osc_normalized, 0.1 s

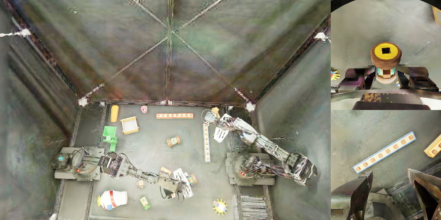R 158 -266 224, 18 21 -96, 89 -46 7, 52. L -85 -144 53, 22 -40 -89, 89 46 2, 31. Camera -219 11 1244, 44 0 -90, 3 -100 2

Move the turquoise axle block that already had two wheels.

[0.000, 0.000, 0.000, 0.000, 0.000, 0.000, -1.00, -0.018, -0.017, -0.014, 0.001, -0.005, -0.021, 1.00]
